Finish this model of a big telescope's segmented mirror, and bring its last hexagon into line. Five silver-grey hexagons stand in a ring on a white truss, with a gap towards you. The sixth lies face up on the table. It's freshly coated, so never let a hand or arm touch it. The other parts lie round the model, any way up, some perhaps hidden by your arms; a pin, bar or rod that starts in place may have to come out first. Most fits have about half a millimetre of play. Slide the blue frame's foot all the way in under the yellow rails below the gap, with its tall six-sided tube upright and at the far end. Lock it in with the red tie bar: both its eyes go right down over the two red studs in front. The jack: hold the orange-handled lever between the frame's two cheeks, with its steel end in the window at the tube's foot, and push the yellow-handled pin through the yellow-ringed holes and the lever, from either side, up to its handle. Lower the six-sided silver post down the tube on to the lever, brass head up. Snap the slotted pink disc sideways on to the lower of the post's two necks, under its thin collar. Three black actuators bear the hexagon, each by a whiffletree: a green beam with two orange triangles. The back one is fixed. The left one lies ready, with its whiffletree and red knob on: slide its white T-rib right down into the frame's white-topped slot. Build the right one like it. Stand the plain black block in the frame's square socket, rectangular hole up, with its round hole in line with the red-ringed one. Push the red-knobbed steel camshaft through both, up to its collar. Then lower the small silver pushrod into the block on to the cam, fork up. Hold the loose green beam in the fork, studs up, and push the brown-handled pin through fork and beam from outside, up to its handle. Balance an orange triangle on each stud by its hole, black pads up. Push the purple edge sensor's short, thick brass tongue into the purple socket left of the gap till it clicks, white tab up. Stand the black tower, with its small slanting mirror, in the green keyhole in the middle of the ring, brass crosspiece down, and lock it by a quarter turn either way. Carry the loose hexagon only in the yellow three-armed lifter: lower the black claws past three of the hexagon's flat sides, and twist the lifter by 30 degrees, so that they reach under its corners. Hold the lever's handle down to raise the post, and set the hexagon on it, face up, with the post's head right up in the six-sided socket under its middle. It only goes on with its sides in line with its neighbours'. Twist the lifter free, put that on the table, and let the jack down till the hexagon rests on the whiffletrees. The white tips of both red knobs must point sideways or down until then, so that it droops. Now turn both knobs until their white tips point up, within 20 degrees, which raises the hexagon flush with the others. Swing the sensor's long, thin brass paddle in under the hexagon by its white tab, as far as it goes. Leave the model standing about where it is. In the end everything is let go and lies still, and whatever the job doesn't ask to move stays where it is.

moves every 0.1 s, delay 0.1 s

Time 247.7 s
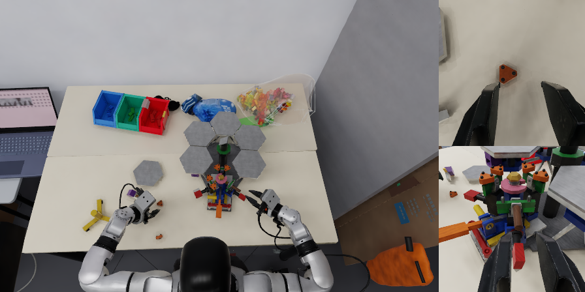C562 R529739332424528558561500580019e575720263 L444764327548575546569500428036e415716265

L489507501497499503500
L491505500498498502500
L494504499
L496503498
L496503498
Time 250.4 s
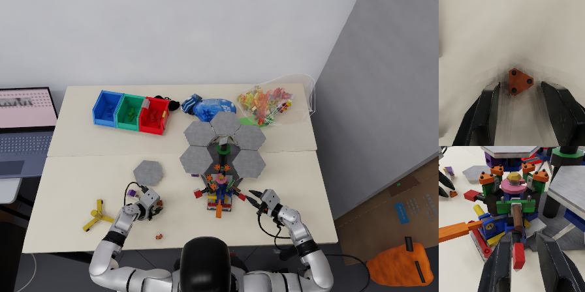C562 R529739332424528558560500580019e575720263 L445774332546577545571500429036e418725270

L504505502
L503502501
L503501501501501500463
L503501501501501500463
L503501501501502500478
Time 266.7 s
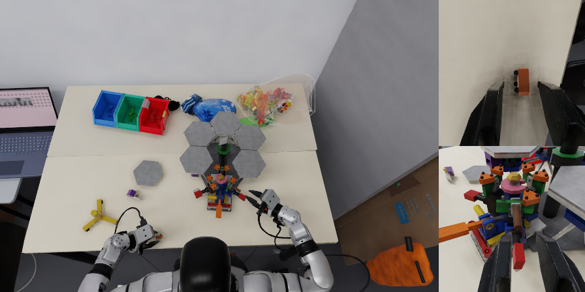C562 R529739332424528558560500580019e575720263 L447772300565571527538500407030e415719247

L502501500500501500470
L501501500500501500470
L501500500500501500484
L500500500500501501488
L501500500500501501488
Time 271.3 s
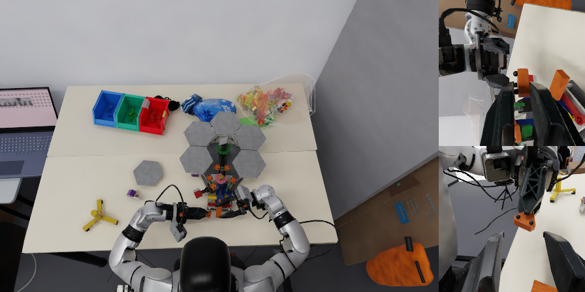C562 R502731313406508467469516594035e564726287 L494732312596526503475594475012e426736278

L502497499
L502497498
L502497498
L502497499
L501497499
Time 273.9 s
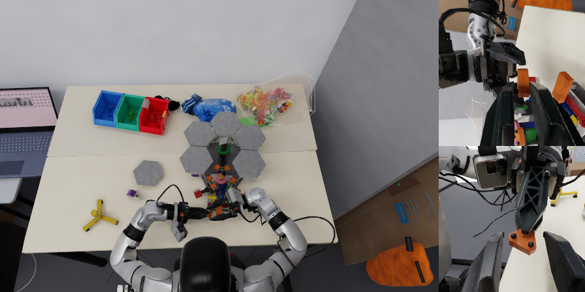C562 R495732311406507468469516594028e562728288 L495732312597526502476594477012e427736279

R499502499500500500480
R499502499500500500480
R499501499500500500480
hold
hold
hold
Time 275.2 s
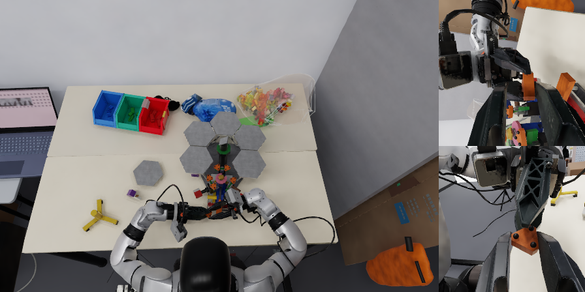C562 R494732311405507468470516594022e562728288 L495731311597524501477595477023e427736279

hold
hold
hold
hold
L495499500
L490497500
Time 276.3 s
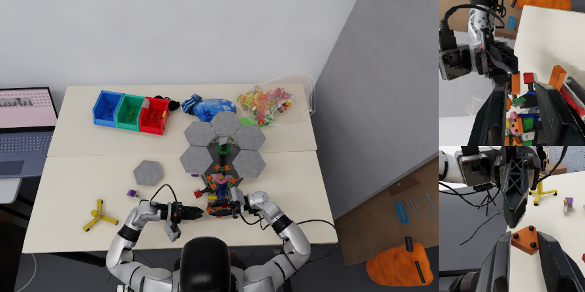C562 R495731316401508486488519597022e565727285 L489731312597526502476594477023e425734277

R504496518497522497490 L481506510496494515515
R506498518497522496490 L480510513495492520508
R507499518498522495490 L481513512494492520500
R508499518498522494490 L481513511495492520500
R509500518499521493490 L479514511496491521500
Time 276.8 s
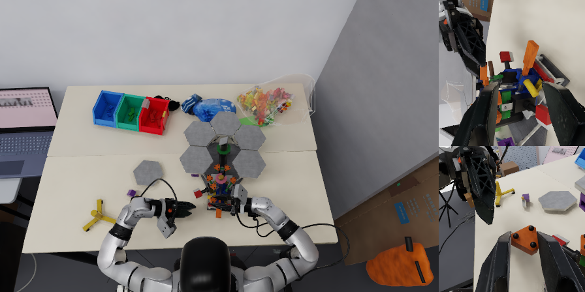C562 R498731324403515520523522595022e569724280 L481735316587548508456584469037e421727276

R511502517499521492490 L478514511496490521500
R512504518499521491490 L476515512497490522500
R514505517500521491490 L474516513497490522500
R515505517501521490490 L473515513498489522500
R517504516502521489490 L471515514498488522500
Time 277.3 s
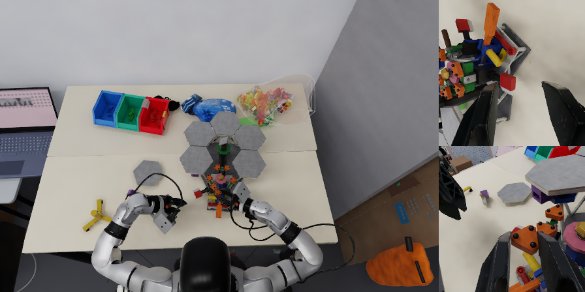C562 R502732331417527548554517583022e570721278 L471741320566574515437565458037e420720277

R517505515502521489490 L469514514498487522500
R518505515503520488490e498502503 L468513515499487522500e499484501
R519505515504520488490e497504505 L466513515500486522500e499483501
R514510511503514491490 L465513516500485521500
R509514507502509493490 L465514515499484520500
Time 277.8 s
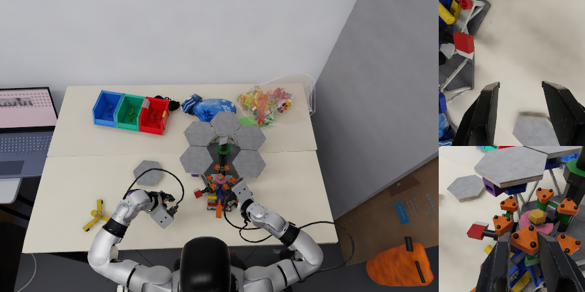C562 R509734337440536571577504563022e570720279 L459746325536590523428542445037e419715278

R505511504501504496490 L464510516501483520500
R504507503501502497490 L464509517502483520500
R503503502 L463508518503483519500e502492505
R502502502 L463507518503483519500e503491506
R502502501 L461507517503482519500
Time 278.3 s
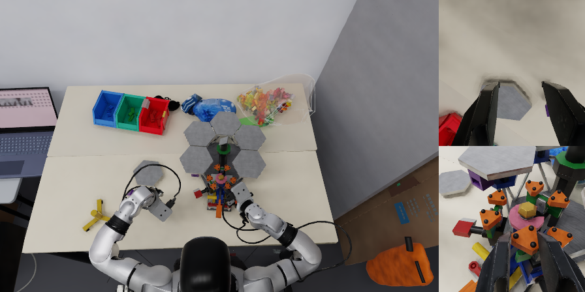C562 R510737339445538574580500560022e570722279 L445751331504596528433523430037e420714280

R502502501 L461510515503481518500
R502501501 L462507515505481518500
L464504515506482517500
L473500512505487512500
L477499510505489510500e503494505
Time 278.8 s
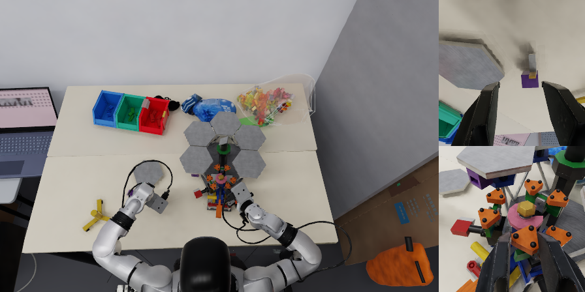C562 R510737339445538575580499559022e570722279 L431755336474592528447511416037e422714283

L479499508505491510500e503492505
L480501507504491510500
L480502505503491508500
L486498506503494506500
L490499505503496505500
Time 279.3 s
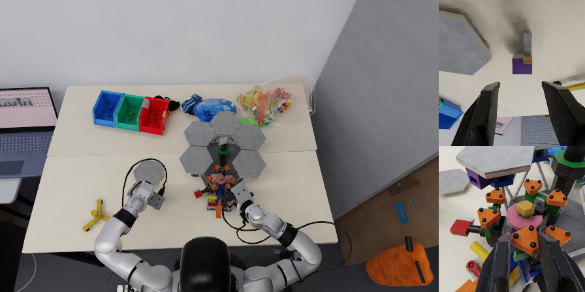C562 R510737339445538575581499559022e570722279 L424757338460587527457508410037e423713284

L492501505503497504500
L492502505503497503500
L492504504503497503500e502496503
L493503504502497503500e502495503
L495502501501498502500
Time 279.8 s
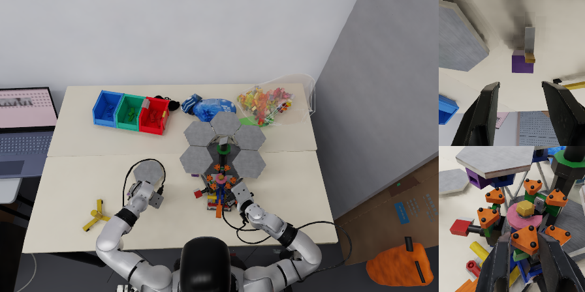C562 R510738339446538575581499559022e570722279 L421759340455585528459509409037e424713285

L495500501
L497497502
L496496502
L497496502
L496496502
L497496502
L498497502
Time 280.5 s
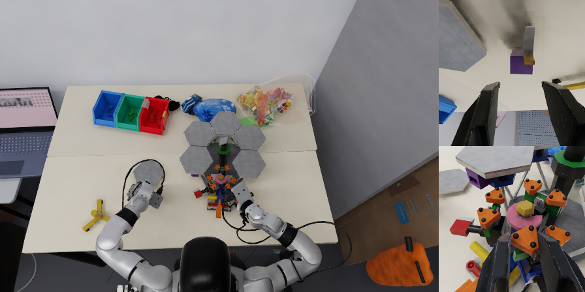C562 R510738339446538575581499559022e570722279 L420759340454584528460508409037e424713286

L499498501
hold
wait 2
R500502501 L498508501497498501500
R500503501500500501490 L495516502495496502500
R500504500 L492519502493495502500
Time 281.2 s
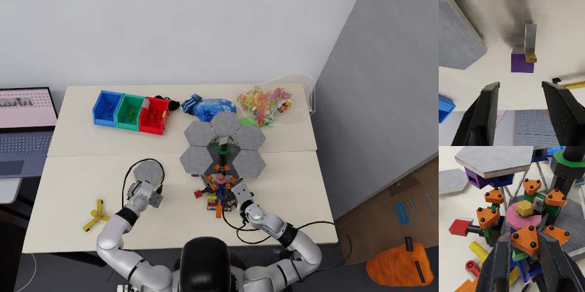C562 R511738339446538575581499559022e570722279 L420760340453584526462508408037e424713286

R499503499 L493518501494497502500
R498502499 L494515500495498501500
R498502499 L494513500497499501500
R498503499 L495512500
R498503499 L497510500
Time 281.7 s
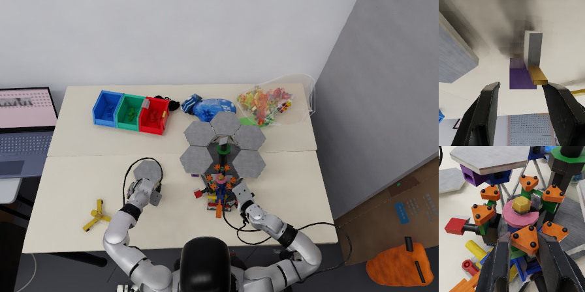C562 R511739339447538576581499558022e570723278 L417766341451585520466501406037e427716290

R498503500 L498509500
R498503500 L497510499
R498503499 L497510499e503499503
R498503499 L499508499e503498503
R497504499 L500505499
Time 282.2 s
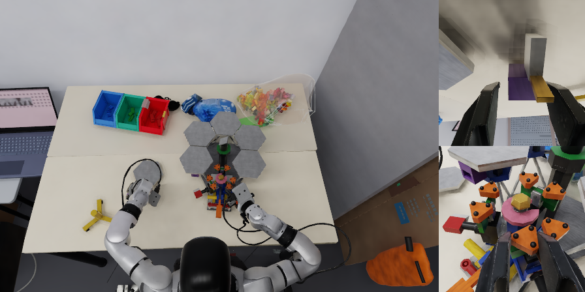C562 R511740339447537576582499558022e570723278 L415768342450585519465501406037e428717290

R497503499 L500504499499500500462
R498503498 L501502500499500500462
R499503498 L502502500499500500477
R499503498 L502502500499500500477
R499503498 L502502499500500500477
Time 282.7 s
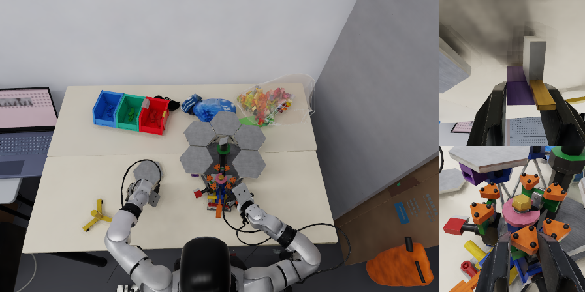C562 R511740340446536576581499558022e570724278 L415769342450585518466500406024e428716291

R499503498 L502501499
R499503498 L502501500
R499503499
R499503499
R500502499
R500502499
R500502499
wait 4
R500500500
R500498500
hold
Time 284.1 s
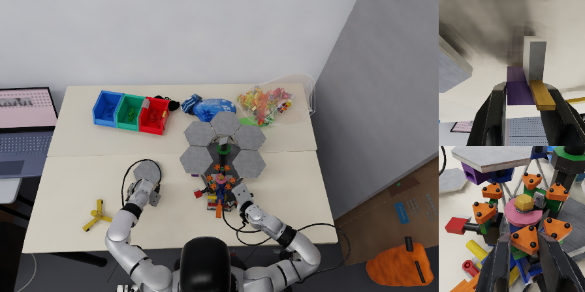C562 R511740339445536575581499559022e570724278 L415769342450585519466501406024e428716291

R499498499
R498498499
R497498498
R498498499
R498498499
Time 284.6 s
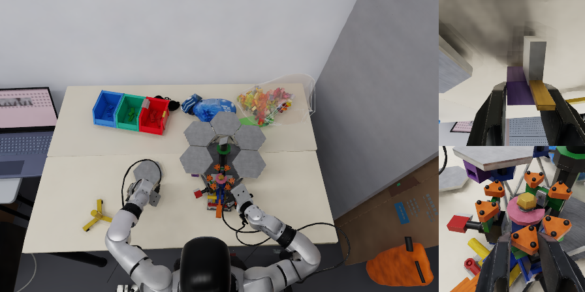C562 R510740339446537575581499559022e570724278 L415769342450585519466501406024e428716291

R498499500
R498500500
R498501500
R499502500
R499503500
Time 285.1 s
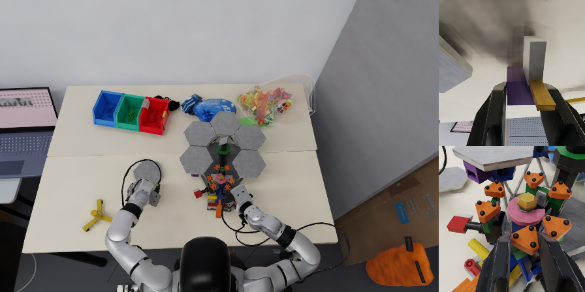C562 R510740339446537576581499558022e570724278 L415769342450585519466501406024e428716291

R499504500
R499504500
R499504499
R500504499
R500503499
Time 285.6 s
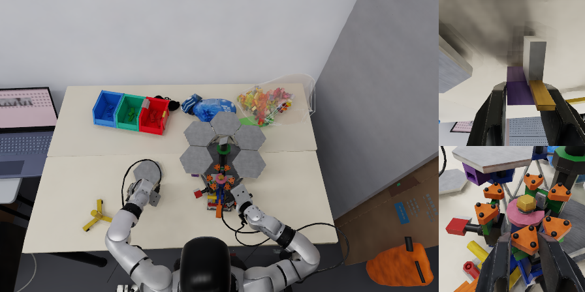C562 R510740339446536576581499558022e569724278 L415769342450585519466501406024e428716291

R499503499
R499504499
R500503499
R500503499
R500501499499500500490
R500499499
R500497500
R500495500
R501493501501500501490
R501491502
R500491502
R500492502
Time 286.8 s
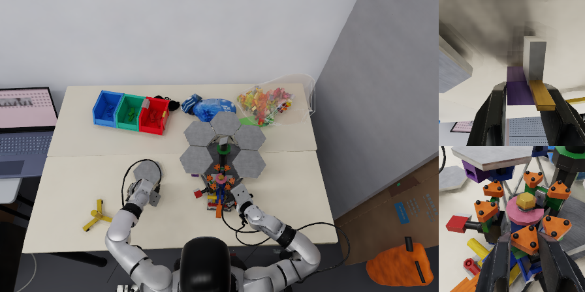C562 R510740339446538575581499558022e570724279 L415769342450585519466501406024e428716291

R500492502
R499492502
R499491502
R499491502
R499492502
R499493502
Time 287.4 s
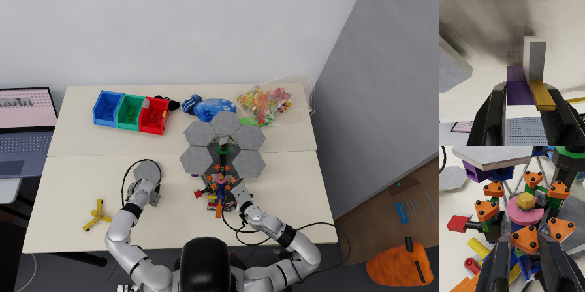C562 R511740339446538575581499558022e570723279 L415769342450585519466501406024e428716291

R499494502
R499496502
R500498501
hold
hold
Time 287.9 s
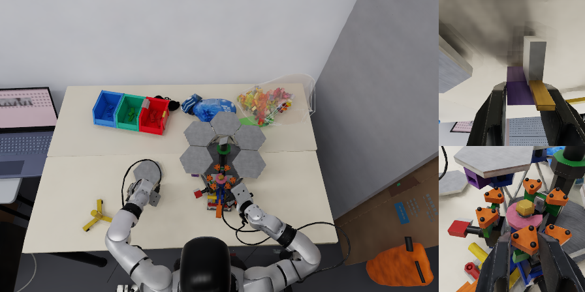C562 R510738339446536576581499558022e570723279 L415769342450585519466501406024e428716291

hold
hold
R501501498
R501501497
R500501497
R499500498
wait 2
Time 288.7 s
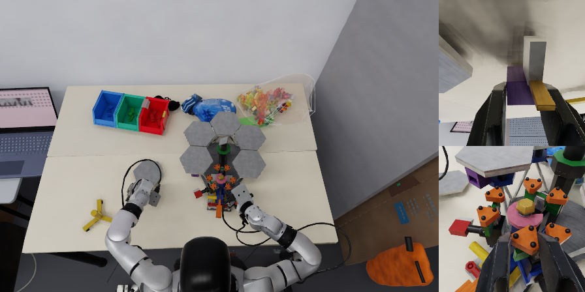C562 R510738338446536576581499559022e570723278 L415769342450585519466501406024e428716291

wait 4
R500501500
R500503500
R500504500
R500504501
R500505501
R500506501
R500507500
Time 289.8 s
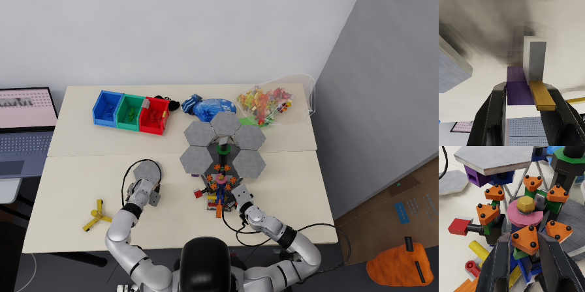C562 R510739338446536576581499558022e570724278 L415769342450585519466501406024e428716291

R500506500
R500505500
R499503501
R499503500
R499503500
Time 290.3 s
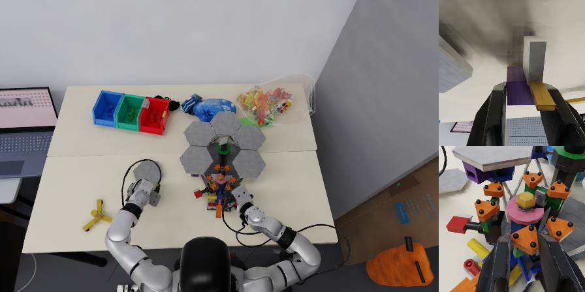C562 R510741338446536576581499558022e570724278 L415769342450585519466501406024e428716291

R500502500
hold
hold
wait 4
R500500500500500500514 L500494499
R500500500500500500511 L500488499
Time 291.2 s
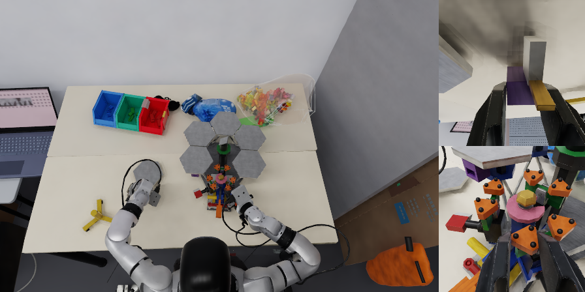C562 R510741338446536576581499558022e570725278 L415769342450585519466501406024e428716291

R500500500500500500509 L499482500
L496477502
L506480499503504493490
L518485495504509487490
R502497496 L529487493506513482490
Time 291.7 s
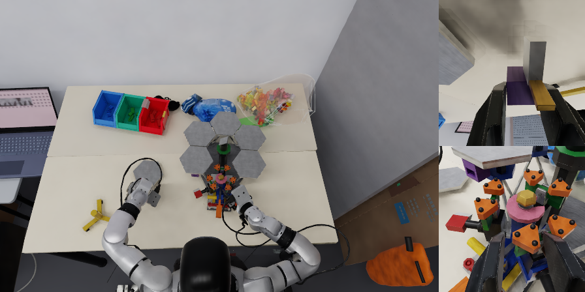C562 R510741338446536576581499558031e570724277 L417764340454587519462500408024e427713289

R505494492 L534490492506514481490
R507491489 L538491490506514480490
R506488488 L539490488506513480490
R505489488 L540490486506512480490
R505488488 L542489486506512479490
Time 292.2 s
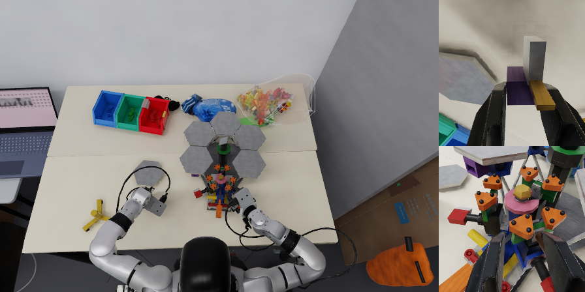C562 R514740335447537576582498558031e572721274 L432763335484594531446519418024e421709281

R503490493 L530490491504508485490
R499482493504494505500 L528490490504507486490
R496474492506489509500 L530490488504507485490
R497474494507490508500 L525491489504505487490
R499481492508489508500 L529490489503505485490
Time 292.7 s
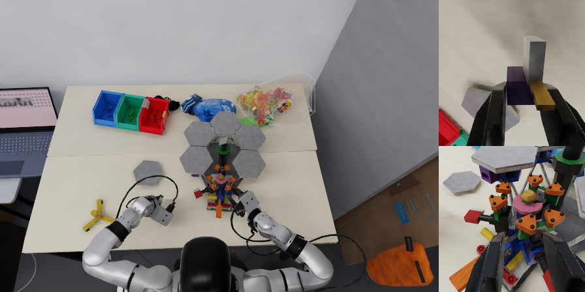C562 R514734331439532573577502564031e575716268 L446761329511593536442535427024e418707275

R504487491509489508500 L532490487503505483490
R506491492508491505500 L526491488503504486490
R506495495509493503500 L528490487503504485490
R508507495506495501500 L531489487503504483490
R508511496504497501500 L525490489502503485490
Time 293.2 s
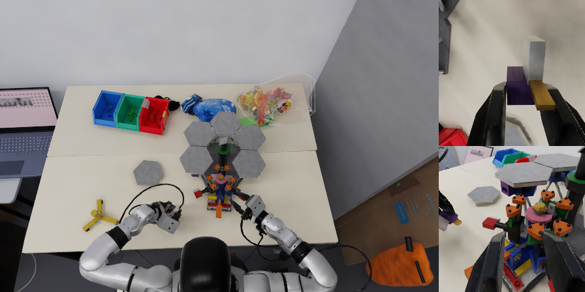C562 R516732327427520566567503574031e576715263 L460758323534587537446550433024e417707272

R506511497503498500500 L527489490501502483490
R505513497 L530488488501501481490
R504512497 L534486487501500477490
R502507498 L534485488501499476490
R500503499 L530484492500497476490
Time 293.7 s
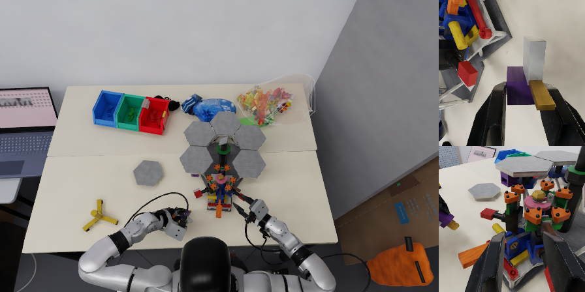C562 R519736326426517565566500575031e576718260 L474755317559572536460565435024e417707271

R500502499 L528483494500497476490
L525483497500495477490
L522483499500494477490
L518483501499492477490
L514483503499491477490
